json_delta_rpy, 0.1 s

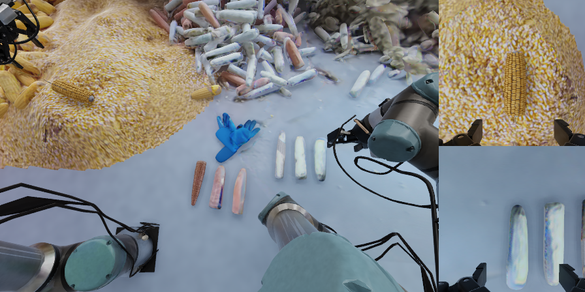R 328 -439 161, 1 0 -100, 17 99 0, 88. L 575 579 321, 2 7 -100, -94 34 1, 88. Camera 93 0 753, 38 -2 -93, -1 -100 1

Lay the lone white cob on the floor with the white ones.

{}
